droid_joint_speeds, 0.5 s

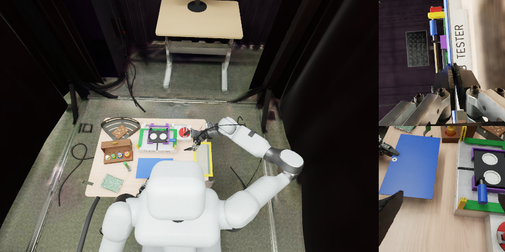R joints 18 37 -64 97 51 -11 -50, 437 -1 240, -4 78 -63, 99 10 5, 99. L joints -69 73 147 -95 90 -18 -46, 271 206 65, 93 -36 -1, -1 0 -100, 3. Camera -104 -27 1366, 51 0 -86, 3 -100 2

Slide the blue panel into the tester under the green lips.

[-0.05, -0.06, 0.04, 0.06, 0.15, -0.04, 0.11, 0.01, -0.15, 0.00, 0.01, 0.04, -0.03, -0.03, 0.11, 1.00]
